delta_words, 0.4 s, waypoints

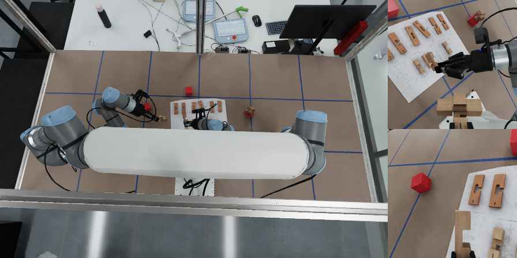R -60 1491 518, -58 75 31, 81 50 31, 18. L -226 1249 461, 59 80 -11, 65 -55 -52, 18. Camera 1635, -1 95 30, 100 1 0

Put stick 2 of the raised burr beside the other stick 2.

R right 60 down 77 away 14 tipnear 12 cw 8 tipright 25 close 18 L right 0 tipaway 0 close 18
